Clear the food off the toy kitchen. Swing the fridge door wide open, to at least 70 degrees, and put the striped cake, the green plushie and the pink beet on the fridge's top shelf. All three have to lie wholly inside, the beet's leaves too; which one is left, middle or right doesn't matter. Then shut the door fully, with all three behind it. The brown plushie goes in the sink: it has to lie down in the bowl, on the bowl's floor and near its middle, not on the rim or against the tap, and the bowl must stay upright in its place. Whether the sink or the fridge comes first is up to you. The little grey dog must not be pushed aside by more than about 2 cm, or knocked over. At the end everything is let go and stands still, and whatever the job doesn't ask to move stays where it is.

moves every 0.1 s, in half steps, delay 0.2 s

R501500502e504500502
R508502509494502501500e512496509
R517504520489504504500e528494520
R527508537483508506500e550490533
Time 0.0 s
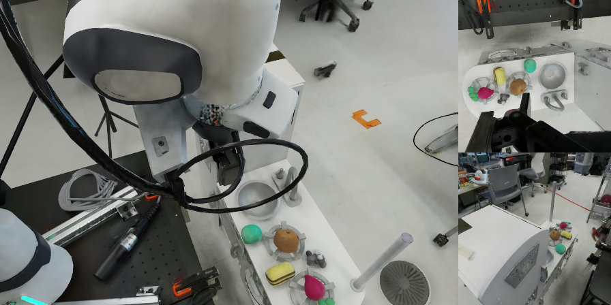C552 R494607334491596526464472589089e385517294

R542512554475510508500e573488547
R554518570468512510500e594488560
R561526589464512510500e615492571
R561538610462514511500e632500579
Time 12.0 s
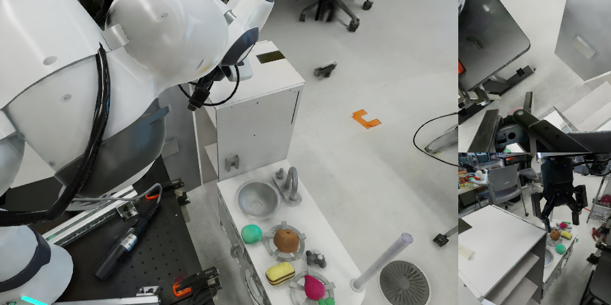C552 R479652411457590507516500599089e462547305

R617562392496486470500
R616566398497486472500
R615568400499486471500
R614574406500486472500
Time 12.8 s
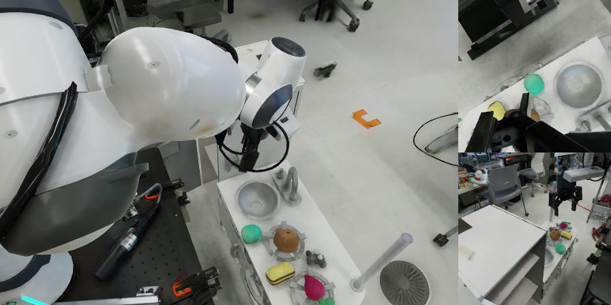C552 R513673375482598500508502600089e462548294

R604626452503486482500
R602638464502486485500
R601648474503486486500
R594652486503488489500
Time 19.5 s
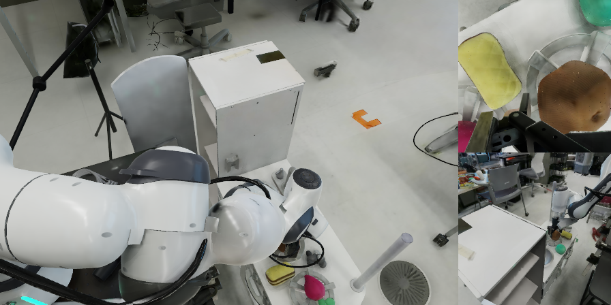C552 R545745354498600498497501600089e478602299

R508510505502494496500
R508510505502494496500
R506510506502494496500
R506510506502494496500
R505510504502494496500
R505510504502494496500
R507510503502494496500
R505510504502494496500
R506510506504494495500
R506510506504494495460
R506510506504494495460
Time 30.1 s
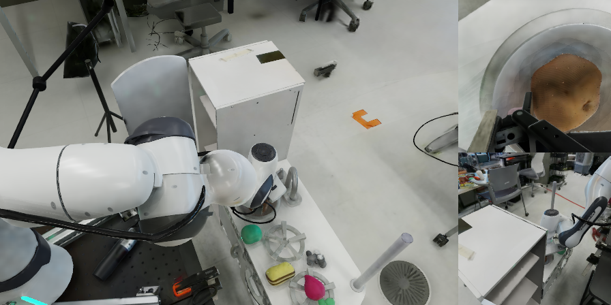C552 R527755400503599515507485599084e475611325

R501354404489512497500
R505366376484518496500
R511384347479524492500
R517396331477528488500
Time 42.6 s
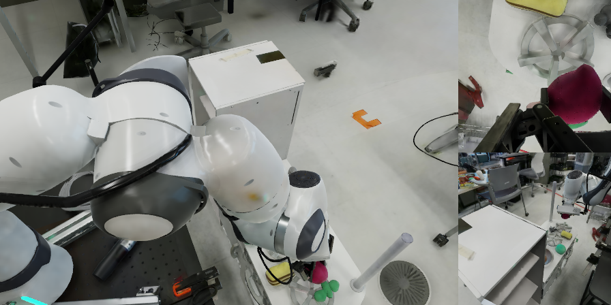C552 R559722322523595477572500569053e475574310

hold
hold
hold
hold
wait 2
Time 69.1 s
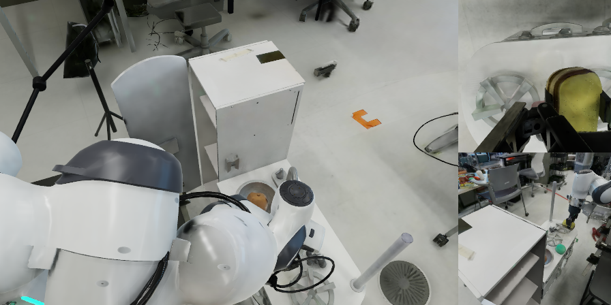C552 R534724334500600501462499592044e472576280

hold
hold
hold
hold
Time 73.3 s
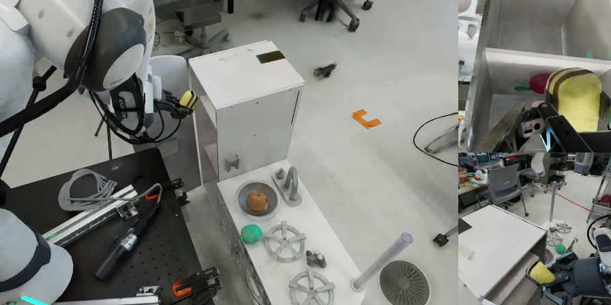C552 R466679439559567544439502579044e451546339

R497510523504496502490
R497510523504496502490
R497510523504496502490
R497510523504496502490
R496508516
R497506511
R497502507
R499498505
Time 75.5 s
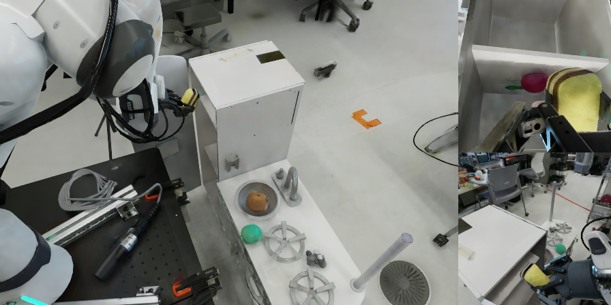C552 R469681444559565549436500577044e454550341

R544538562502490499490
R546540565500488500490
R541534560499488498490
R539536558498490501490
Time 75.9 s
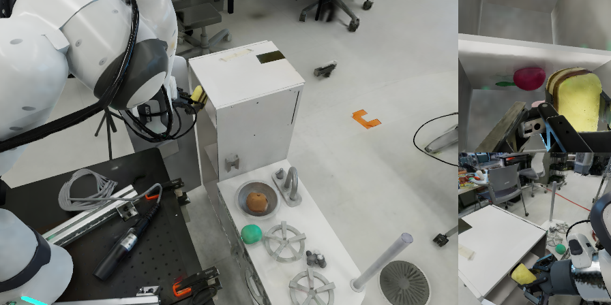C552 R476685452558562553433500575044e457557343

R535534551497492502490
R531532547497492502490
R523524538497494502490
R519524531498494501490
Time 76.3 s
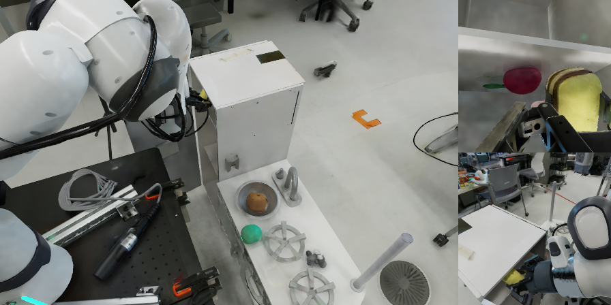C552 R481688458557561554432500573044e459563346

R515522526498494501490
R513520522498494501490
R512520521497496502490
R511518519
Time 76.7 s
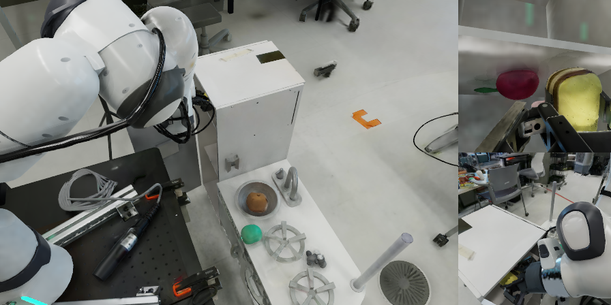C552 R485691462557561555431499572044e461569348

R509516518
R508516516
R505514513
R503510510
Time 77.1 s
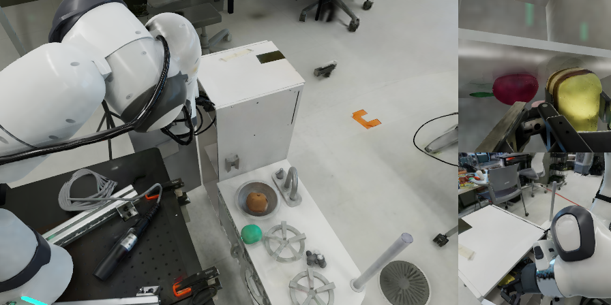C552 R486694464557561555431499572044e461572349

R501506506
R500504504
R500502504
R500502504
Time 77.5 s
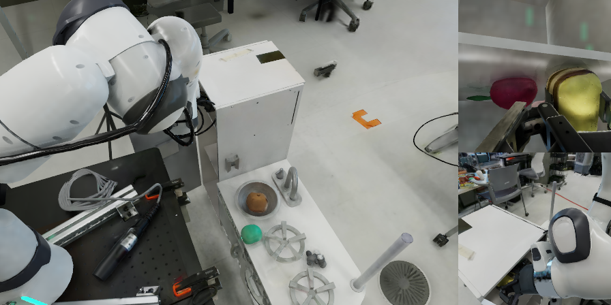C552 R487695465557562555431499572044e461573349

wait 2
R499502503498496501523
R501502502498496501523
R500500500498498501523
R500500500498498501516
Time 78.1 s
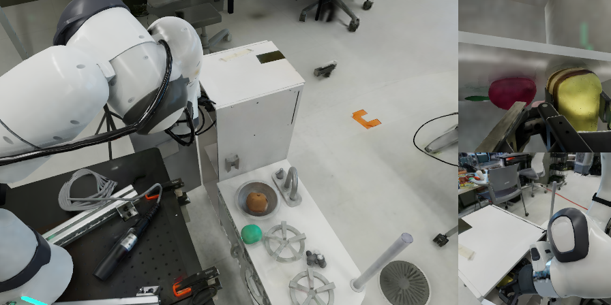C552 R487695465556562555430500571047e461573349

R498500501498498501507
hold
hold
hold
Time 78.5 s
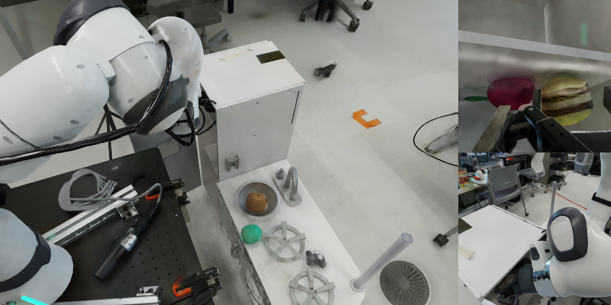C552 R487695466555562555429500571067e461573349

hold
hold
hold
hold
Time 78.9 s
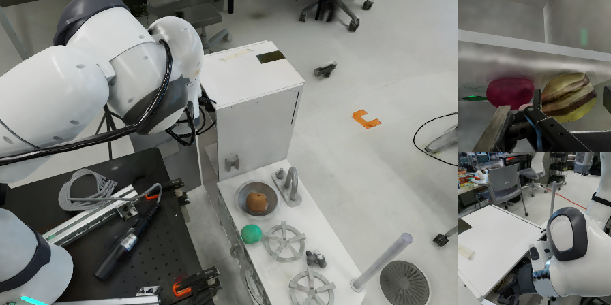C552 R487695466555562556429500570067e461573349

R489490486
R477478474500502500500
R452458447500506500500
R433436424500508500500
R417418393498516501500
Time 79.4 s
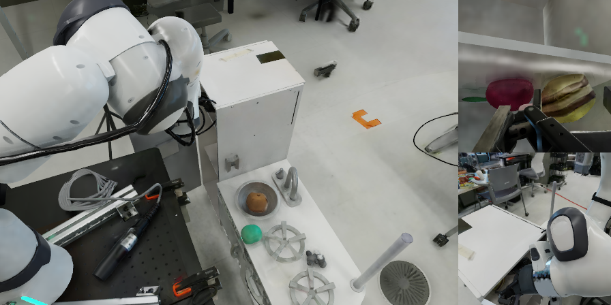C552 R484695465554563556428500570067e461571349

R412408369495522503500
R420410340489532509500
R434414320482538513500
R466424299476546522500
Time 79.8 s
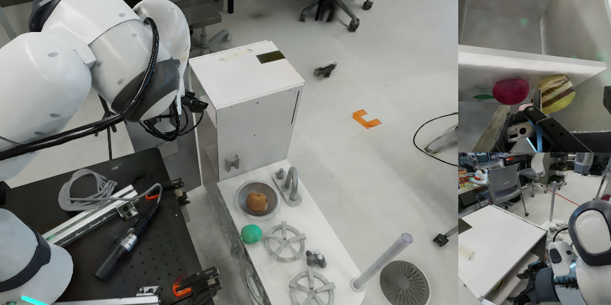C552 R471687455554567551433497574067e458560344

R492434288473550528500
R526454286473544533500
R546470290473538537500
R570494302476528538500
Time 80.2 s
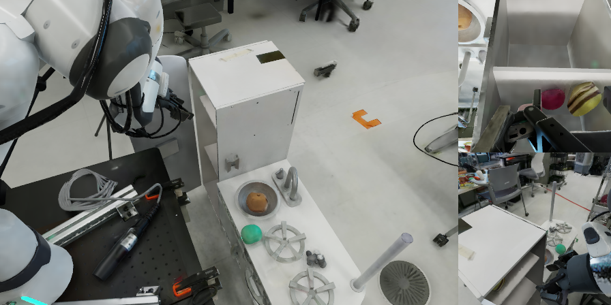C552 R467680431551581530452498588067e452544334

R579512313479522538500
R585532327480516537500
R584544337482512536500
R580564354484508535500
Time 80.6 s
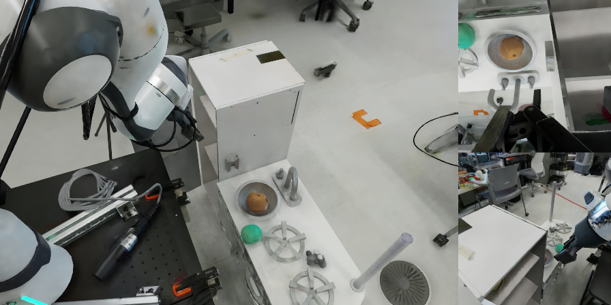C552 R481680406536592515465499594067e451537320

R575580369486504534500
R573600388487502533500
R571616404490500534500
R570630418494498532500
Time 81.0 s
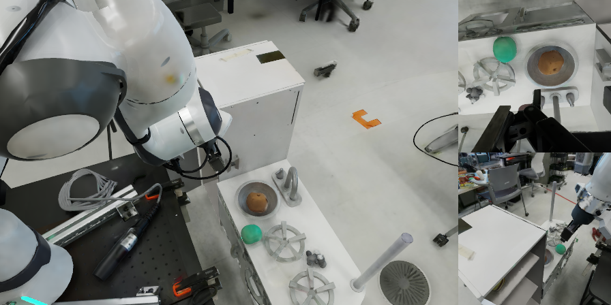C552 R496688385523597506469502595067e457542310

R569638424494496529500
R565640433492496526500
R562638440493496523500
R549620454493498520500
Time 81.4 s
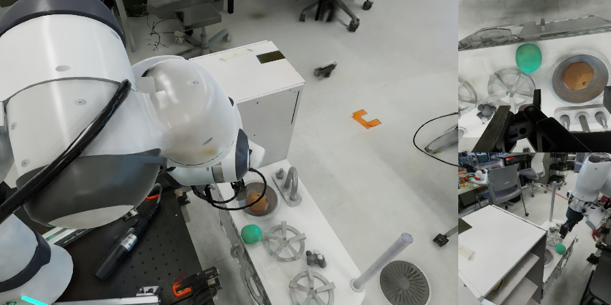C552 R509705372510599504467500594067e467556302

R540604462494498517500
R526576473494498513500
R515556479493498511500
R503532486493500509500
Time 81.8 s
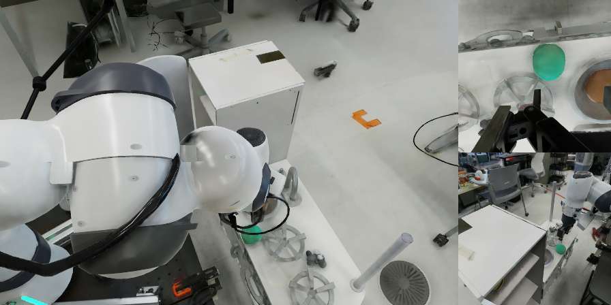C552 R518721366504600502466499594067e474570299

R496516489495500508500
R489508490495500508500
R485502490494500506500
R482502490494502506500
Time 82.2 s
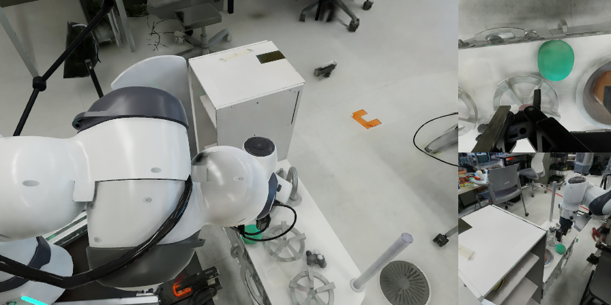C552 R520724365503600502465499594067e476575298

R482502490494502506500
R482502490494502506500
R482502490494502506500
R482502490494502506500
R482502490494502506500
R481500492495502508500
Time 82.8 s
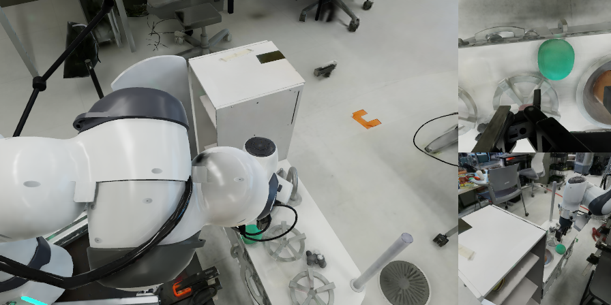C552 R520725365502600502465499594067e476576298

R486498497
R489498497
R493498497
R493498497
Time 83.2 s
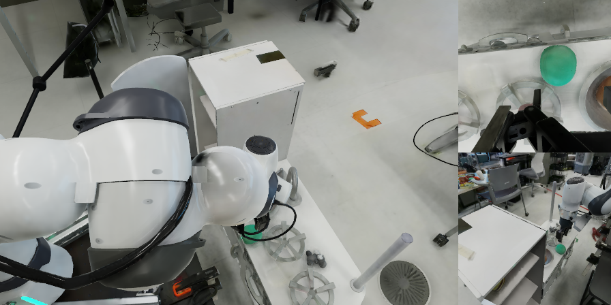C552 R519725364500600499466501594067e476576298

R493498497
R493498497
R495498499
R495498499
R495498499
R495498499
R495498499
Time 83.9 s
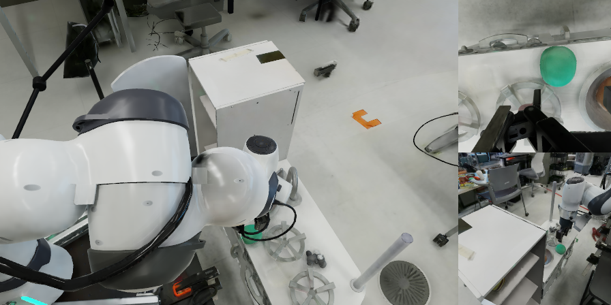C552 R519725364500600499466500594067e476576298

R496498498
R496500498
R496500498
R496500498
hold
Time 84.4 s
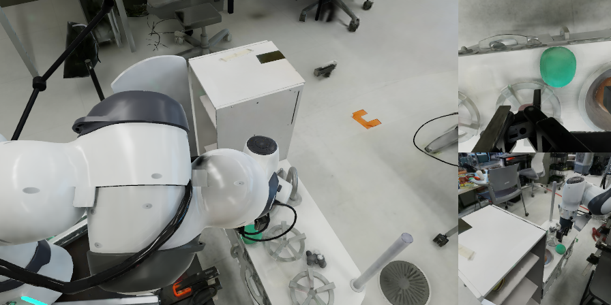C552 R518725364499600500466500594067e476576297

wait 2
R497518499499500498516
R499540498499500498516
R499568498501500497512
R506592499
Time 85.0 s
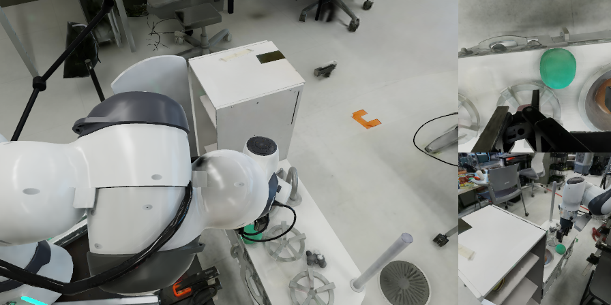C552 R517726364498600500466500594079e476578297

R514580503
R520582509500498493500
R523576512502500492500
R525572511502498492500
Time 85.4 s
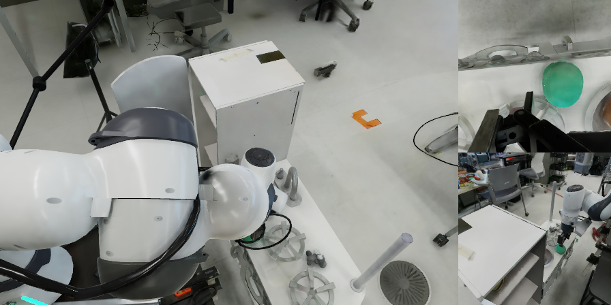C552 R515736362496600499466499594082e477584297

R525556511501498490500
R522552510501498490500
R522546510501498490500
R521542508501498490500
